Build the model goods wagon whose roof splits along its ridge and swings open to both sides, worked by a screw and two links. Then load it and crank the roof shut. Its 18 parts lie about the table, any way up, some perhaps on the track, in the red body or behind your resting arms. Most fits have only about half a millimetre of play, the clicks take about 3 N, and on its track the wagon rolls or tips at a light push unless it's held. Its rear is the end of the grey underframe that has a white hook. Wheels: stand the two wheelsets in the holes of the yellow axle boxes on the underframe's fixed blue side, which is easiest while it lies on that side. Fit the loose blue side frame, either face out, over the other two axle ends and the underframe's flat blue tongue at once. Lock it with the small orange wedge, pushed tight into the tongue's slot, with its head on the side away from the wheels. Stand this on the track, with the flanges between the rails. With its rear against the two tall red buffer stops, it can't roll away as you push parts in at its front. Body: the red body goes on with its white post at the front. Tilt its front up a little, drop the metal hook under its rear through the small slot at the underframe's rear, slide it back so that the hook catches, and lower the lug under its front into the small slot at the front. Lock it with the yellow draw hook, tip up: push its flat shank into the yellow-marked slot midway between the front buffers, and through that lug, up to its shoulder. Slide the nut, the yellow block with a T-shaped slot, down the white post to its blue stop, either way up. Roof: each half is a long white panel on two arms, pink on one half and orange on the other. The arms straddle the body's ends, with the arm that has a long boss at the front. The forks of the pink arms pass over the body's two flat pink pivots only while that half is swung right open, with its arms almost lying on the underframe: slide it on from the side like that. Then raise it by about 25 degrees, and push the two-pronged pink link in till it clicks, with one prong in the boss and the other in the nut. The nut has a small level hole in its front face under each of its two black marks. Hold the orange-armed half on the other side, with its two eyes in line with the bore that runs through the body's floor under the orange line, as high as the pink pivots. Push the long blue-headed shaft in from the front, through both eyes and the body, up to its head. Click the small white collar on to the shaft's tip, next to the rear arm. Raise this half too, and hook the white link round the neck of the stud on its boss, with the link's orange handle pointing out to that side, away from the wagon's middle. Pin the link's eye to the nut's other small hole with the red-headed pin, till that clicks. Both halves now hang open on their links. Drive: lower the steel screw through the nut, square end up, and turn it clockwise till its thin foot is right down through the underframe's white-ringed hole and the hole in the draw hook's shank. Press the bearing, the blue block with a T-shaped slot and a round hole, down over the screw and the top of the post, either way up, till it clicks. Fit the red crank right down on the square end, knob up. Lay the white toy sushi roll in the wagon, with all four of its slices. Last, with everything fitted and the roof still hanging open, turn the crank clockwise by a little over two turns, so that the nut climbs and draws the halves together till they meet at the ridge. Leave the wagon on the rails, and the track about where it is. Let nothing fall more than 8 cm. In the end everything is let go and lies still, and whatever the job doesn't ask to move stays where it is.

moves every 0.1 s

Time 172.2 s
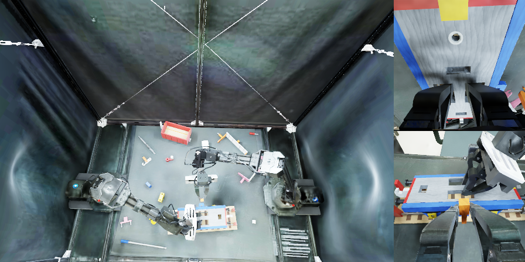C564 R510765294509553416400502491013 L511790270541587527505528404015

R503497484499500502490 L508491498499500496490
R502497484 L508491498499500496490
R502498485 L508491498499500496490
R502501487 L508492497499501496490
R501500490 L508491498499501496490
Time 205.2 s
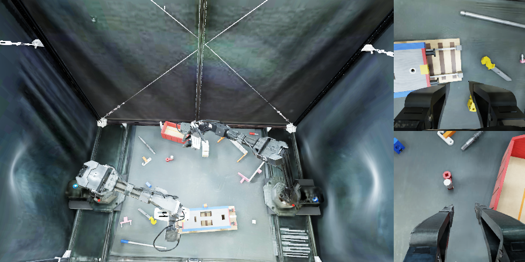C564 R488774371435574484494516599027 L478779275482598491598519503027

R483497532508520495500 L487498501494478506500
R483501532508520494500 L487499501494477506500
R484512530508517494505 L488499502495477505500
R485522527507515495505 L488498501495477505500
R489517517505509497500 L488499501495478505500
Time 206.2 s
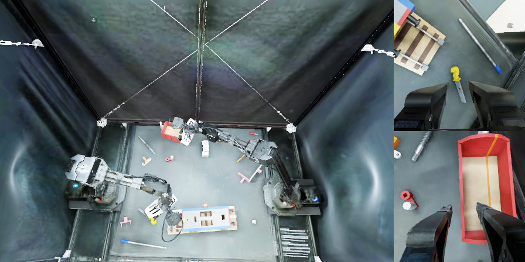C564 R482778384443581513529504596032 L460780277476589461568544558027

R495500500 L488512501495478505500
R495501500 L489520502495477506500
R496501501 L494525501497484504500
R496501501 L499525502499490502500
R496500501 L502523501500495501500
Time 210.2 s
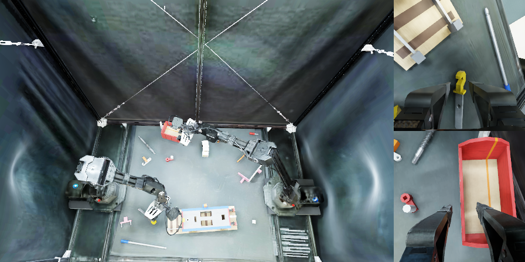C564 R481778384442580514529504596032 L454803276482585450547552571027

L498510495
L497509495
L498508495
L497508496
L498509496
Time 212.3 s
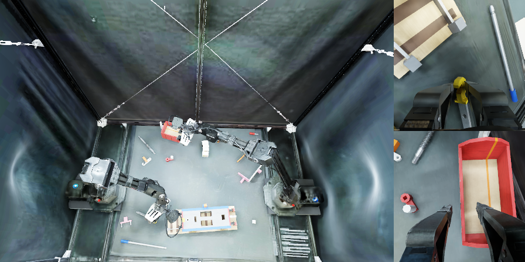C564 R481778384442580514529504596032 L454808274482584450547552571014

L497504500
L498502501
L500500502501500500500
L499501502501500500486
L499501502501500500486
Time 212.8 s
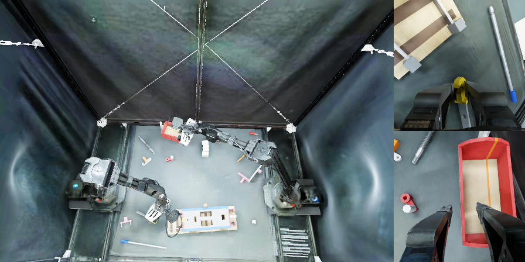C564 R481778384442580514529504596032 L454808274482584449547553571013

L500501502501500500487
L500501502501500500488
L500502503501500500488
L500501503
L499501503
R500502499 L500501503
L500501503
L500502503
L500502503
L500501503
L500502503
L500502503
L499502503
L500502503
L499502503
L500502503
L500498503
L500493503
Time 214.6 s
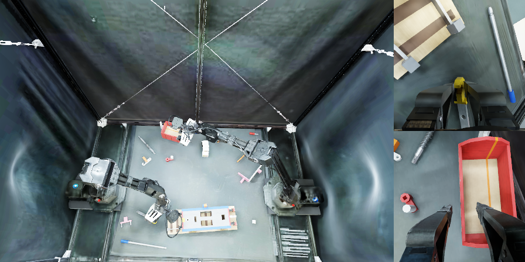C564 R481778384442580514529504596032 L454807274482584449546553571010

L500489503
L501487503501500499493
L502484502500500499493
L503483501500500498493
L503487501
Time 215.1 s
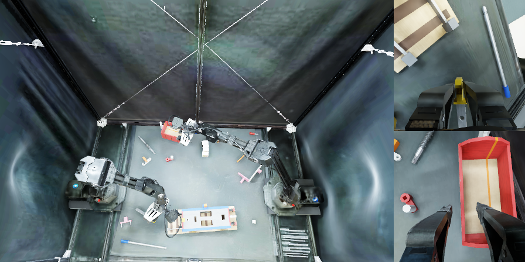C564 R481778384442580514529504596032 L453803274481585450546552571008

L504492502
L503495501
L504496501
L504496501
L503496501
L504496501
L504496501
L502496501
L503496501
L503496501
L503496501
L503496501
R494508501 L504495501
R488514501 L503496501
R489513500 L504495501
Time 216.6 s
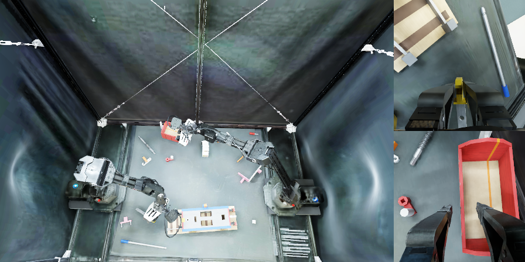C564 R479780385442580514529504596032 L453803274481585450547552571008

R489514500 L503496501
R489512501 L503496501
R492512502 L503496501
R493510501 L503496501
R494508501 L503496501
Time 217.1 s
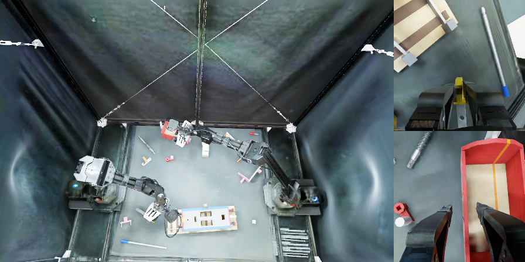C564 R475785385442580514529504596032 L453803274481585450547552571008

R495507501 L503496501
R495507501 L503496501
R494506501 L503497500
R495505500 L502497501
R498503499 L503497501
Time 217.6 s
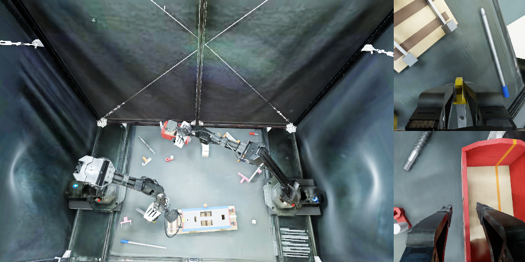C564 R473788386442580514529504596032 L453802274482585450547552571008

L502498501
R499499500 L503498501
R501499501 L503498501
R501498502500500500468 L503498501
R501499501500500500468 L502498501
R501500500500500500481 L502498501
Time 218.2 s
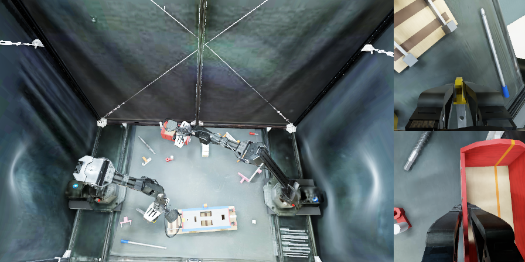C564 R473788386442580514529504596005 L453802274482585450547552571008

L502498501
L501498501
R501499502 L502498501
R501500501 L502499501
R501499501 L502498501
R502500502 L502499501
R501499501 L502498501
L502498501
hold
L502499501
L502499501
L502499501
L502499501
hold
L502499501
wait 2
R501489500 L500479500499505499493
R501476500 L499459500498509497493
R500464500 L498461499498515496493
R498452502 L497474499498519495493
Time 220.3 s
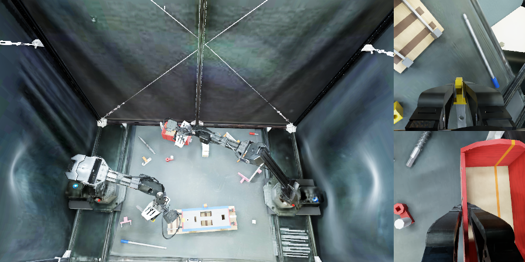C564 R474786385445582512528505596005 L454791274479585451557551564008

R496441504502500503496 L497488499498520495493
R495436504502500503496 L497494497498519496493
R496441503502500503496 L497498497498516496493
R501445493502499504496 L498499497498515496493
R506447485502499504496 L497501497498516497493
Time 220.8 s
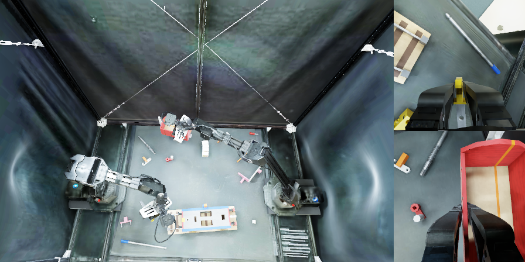C564 R475768384444582512528505596005 L454788274474585454575548546008

R508453479502499504496 L497502497498516498493
R510468470502498503496 L497504497498515498493
R511481461501496503496 L497503497498515498493
R512488457501496503496 L497503497498515497493
R508489471501497503496 L497503497499511499493
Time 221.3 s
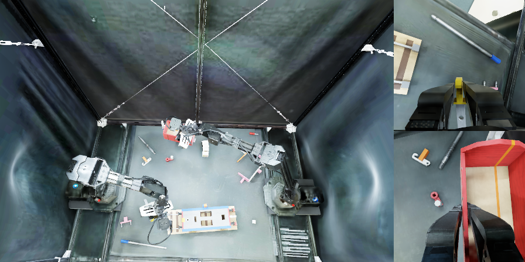C564 R480761372441580511525505597005 L454788273469585457585545528008

R508490471501497503496 L496503497499511499493
R512491469501497503496 L497503497499513498493
R515491463501496503496 L497503497498515498493
R508491471501496503496 L497503496499511499493
R507492470501496503496 L497503497499510499493
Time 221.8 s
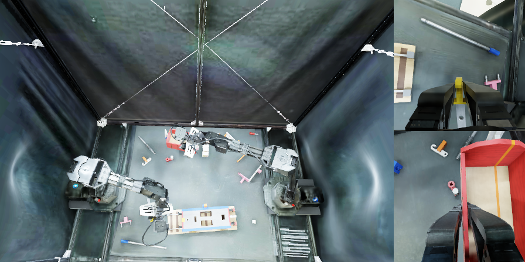C564 R486760359439579508520505598005 L454788273466586461590542513008

R511495468501497502496 L497502497498512498493
R514494462501496503496 L496503497498515498493
R508494471501497502496 L497503498499511499493
R509495471501497502496 L497503497499511499493
R512498468500497502496 L497503497499513498493
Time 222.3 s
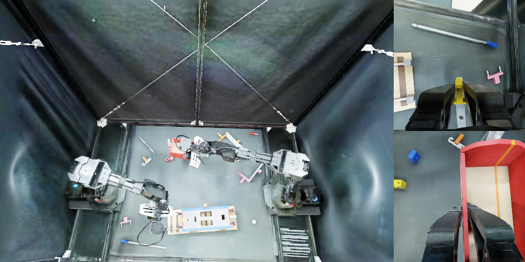C564 R491759346437577506516505599005 L454788272464586465593538497008

R515497463500497502496 L496503497498515498493
R508497472500498502496 L497503497499510499493
R508498471500497502496 L497503498499510499493
R512500469501497502496 L497503497499513498493
R515500463501496502496 L496503497498515498493
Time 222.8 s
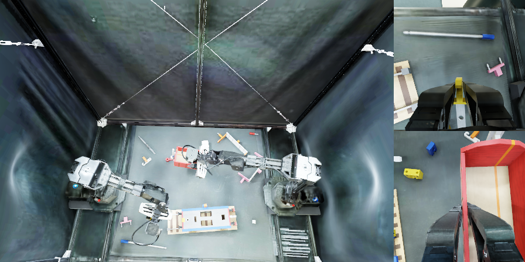C564 R498758333434575504512505599005 L454788271462587469592533480008

R509500472501497501496 L496503497499510499493
R508500471500497501496 L497502497499510499493
R512501469500497501496 L497503498499513498493
R515501464501496501496 L497502497498515498493
R509502472501496501496 L497503497499510499493
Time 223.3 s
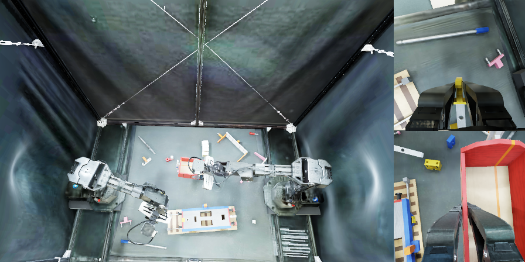C564 R503757319433574501507505600005 L453788270461588474589528464008

R509502472501496501496 L496503497499511499493
R511503470 L496503497499513499493
R514502464500497501496 L497503497499515498493
R509503470501495500496 L497503498499511499493
R510503472502495501496 L497503498499510499493
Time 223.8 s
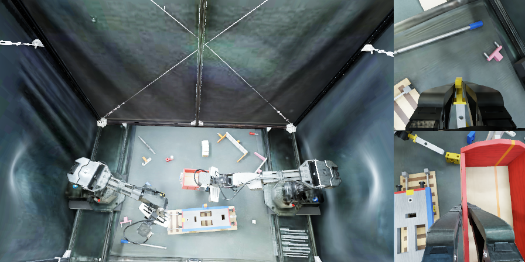C564 R508757307431573498503506600005 L453788270461589478583524450008

R512503471501497501496 L497503498499512498493
R515503462501495501496 L496503498499514498493
R511503468501495500496 L497502497499511499493
R511505470502495500496 L497502497499511499493
R513505468502496500496 L497502497498513498493
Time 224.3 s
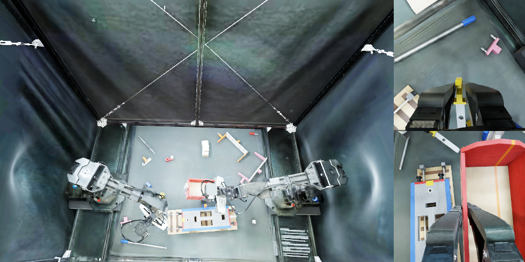C564 R515757294430571495500507600005 L453788269461590483574520436008

R515505465502496500496 L497502497498515497493
R510504471503495500496 L497502498499510498493
R509506477503496500496 L497501497499509499493
R508505481503497500496 L497500499499509498493
R508507480502497499496 L496501498499509499493
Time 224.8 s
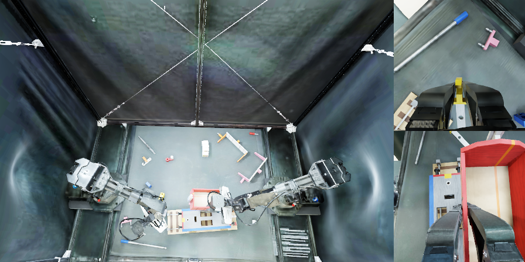C564 R520757283428569493496507600005 L452788268462591486564516425008

R507506480502496499496 L496500498499508499493
R506506484502497499496 L496501498500507499493
R505506488503498499496 L496501498500505499493
R503506490 L496501498500505500493
R502505491 L496501498500505500493
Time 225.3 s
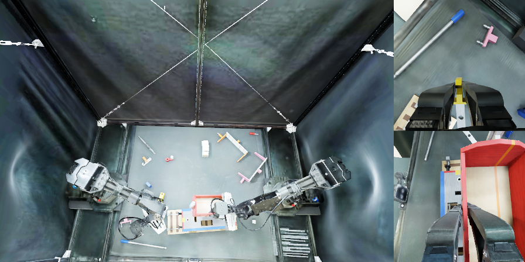C564 R522757277428569491493506600005 L452788268463592489559514421008

R502506494 L496501499500504500493
R501507496 L495501498499510499493
R500505498 L495501498498517497493
R499506499 L495501497497522495493
R497506500 L494502498497522495493
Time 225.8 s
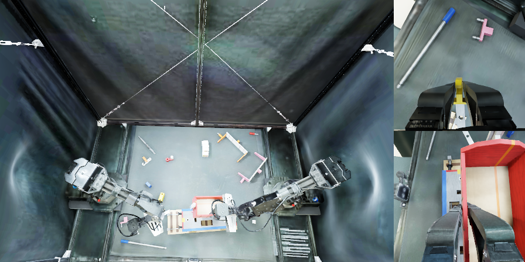C564 R523757276428569491493506600005 L452787267467594492543508410008

R497506500 L494502499498522495493
R497506499 L493503499498522496493
R497506499 L492503499499523496493
R497506499 L493503499498522496493
R497507499 L493503500499514498493
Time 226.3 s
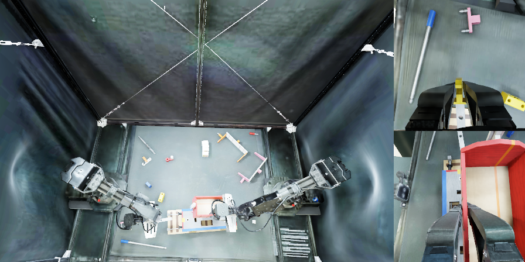C564 R523757276428569491493506600005 L451787266473596498512501401008

R497506500 L494504501500507500493
R497505499 L494503501
R497506499 L494503500
R497506499 L494503501
R497507499 L494503501
R497507500 L494504501
R497506499 L494503500
R497506499 L494504501
R497506499 L493504500
R497505499 L494504501
R497506499 L494503501
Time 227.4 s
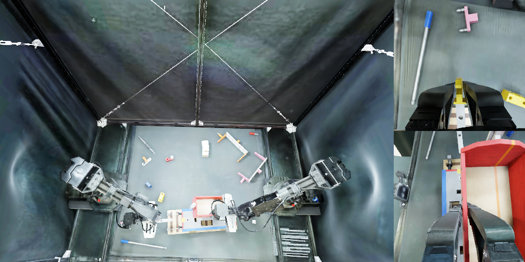C564 R523757276428569491493506600005 L451787266474597498509501400008

R497505499 L494503501
R497504500 L494504501
R497504499 L494504501
R497504499 L494503501
R497503499 L494504500
R497503499 L494504501
R497503499 L494504501
R497503499 L494504501
R497503499 L494503501
R497503500 L494504501
R497503499 L493504500
R497504499 L494504501
R497503499 L494503501
R497503499 L494503501
R497503499 L494504501
R497508492 L494504501
R497511485 L494503501
R498512479502498500496 L494503501
R498512477503497500496 L494504501
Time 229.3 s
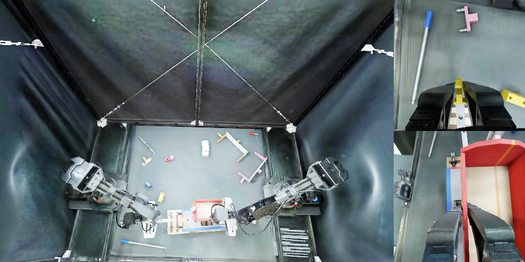C564 R523760272429569491493505600005 L451787266474597498509501400008

R499515483503498499496 L494503501
R500517488503499498496 L494503501
R500513493503499499496 L494504501
R499512495503499499496 L494503501
R499513494 L494504501
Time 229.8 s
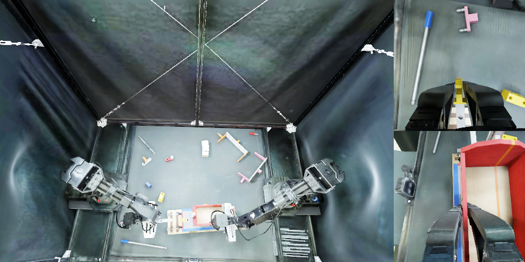C564 R523763267429570491492504600005 L451787266474597498509501400008

R500513495 L494504501
R501513496 L494503501
R501514496 L493504500
R501514498 L494504501
R501511498 L494503501
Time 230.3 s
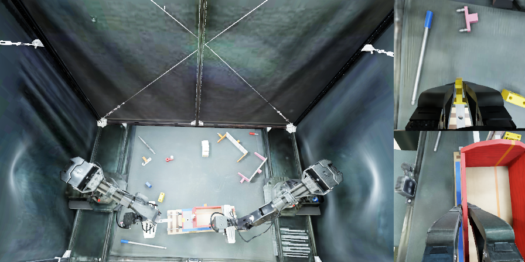C564 R522766266429570491492504600005 L451787266474597498509501400008

R501509500 L494504501
R500505500502499499496 L494504501
R499502501501500500496 L493504500
R499502501 L493504501
R499503501 L494503501
R499503501 L494503501
R499503501 L494503501
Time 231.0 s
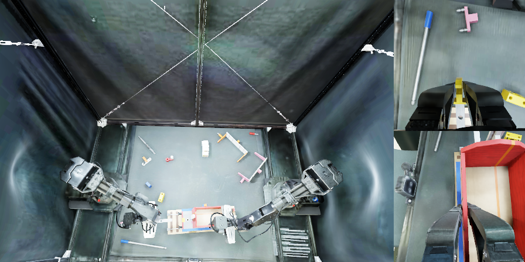C564 R522766266429569491492504600005 L451787266474597498509501400008

R499504501 L494503501
R499503501 L496503500
R500503501 L497502500
R499503501 L498501500
R499504501 L498502501
R499503501 L498501500
R500503501 L498501500
R499504501
R499504501
R499504501 L499502501
R499503501 L498501500
R500504501
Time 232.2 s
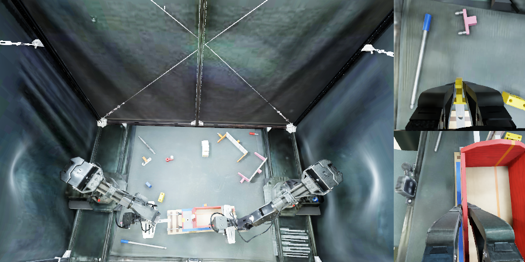C564 R522766266429569491492504600005 L449787266473596499508501400008

R500503501
R500506502
R501509503502500498496
R502511503502500498496
R502510501
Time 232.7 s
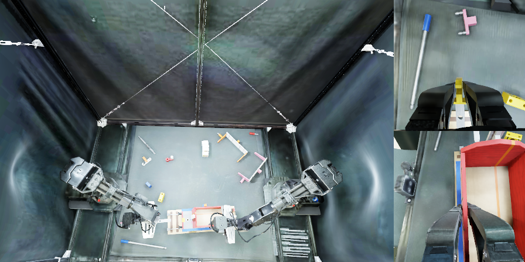C564 R522767266429570491492504600005 L449787266473596499508501400008

R501508501
R500503501
R499499500501500500496
hold
hold
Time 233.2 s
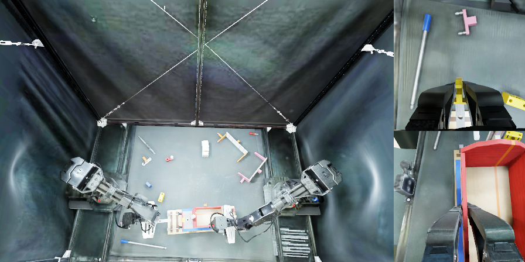C564 R523768266429570492492504600005 L449787266473596499508501400008

hold
hold
hold
hold
hold
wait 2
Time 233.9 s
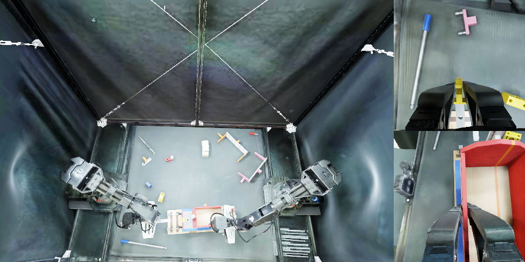C564 R522767266429570492492503600005 L449787266473596499508501400008

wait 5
R501506501
R502509503501500499496
R503510503
R504509502
R504510503
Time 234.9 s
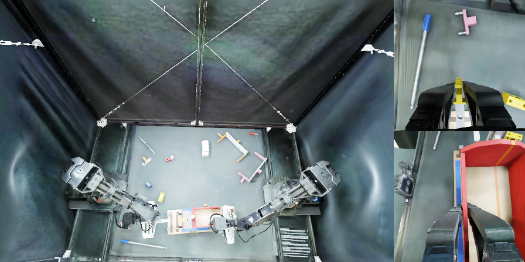C564 R522769266429569492491502600005 L449787266473596499508502400008

R504511503
R504511503
R505513504
R505513504500501497496
R506514505500502497496
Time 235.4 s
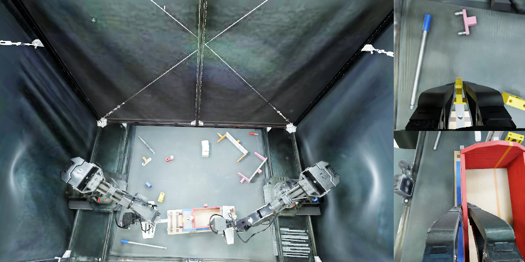C564 R521770265428569492491502600005 L449787266473596499508502400008

R506511505500502497496
R505508505500501498496
R504504503
R504504504
R504503503
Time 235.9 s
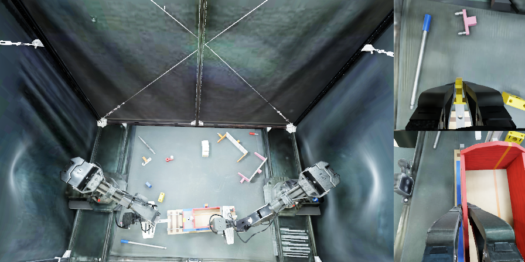C564 R521770265429569492491502600005 L449787266473596499508502400008

R504503503
R503503503
R503503504
R503504503
R503503504
R503503504
R503503504
R503504503
R503503504
R503504503
R503504503
R503503503
R503504503
R503503504
R504500503499501501496
R505497503498501503496
R505495503499501504496
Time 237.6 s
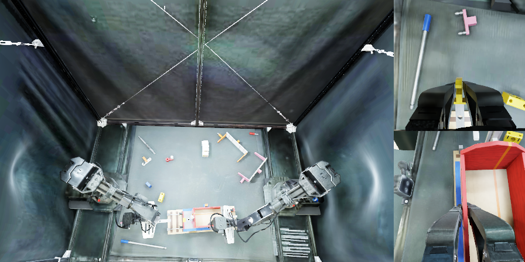C564 R522770266427568492492504600005 L449787266473596499508502400008

R505494502500500505496
R504493501500500505496
R504492501500499506496
R503499502501499503496
R504508502
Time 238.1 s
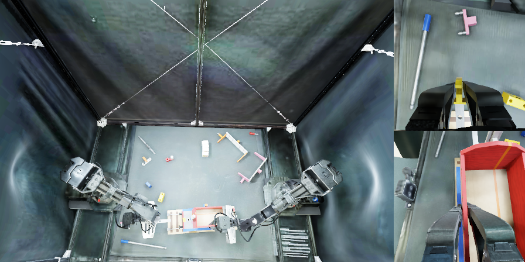C564 R523768266423563491492504600005 L449787266473596499508502400008

R504509502
R504510502
R504509502
R504509502
R505509503
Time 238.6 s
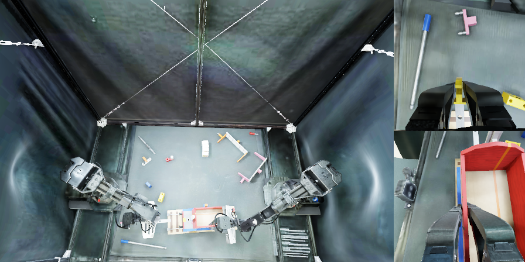C564 R523768265422562491491504600005 L449787266473596499508502400008

R505509503501501497496
R505506504500501498496
R504501504
R504501504
R505502505
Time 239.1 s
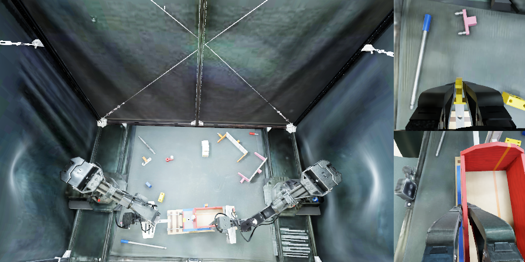C564 R523769265423563491491504600005 L449787266473596499508502400008

R504501504
R505501503
R504501502
R505502502
R504502502
R504502504
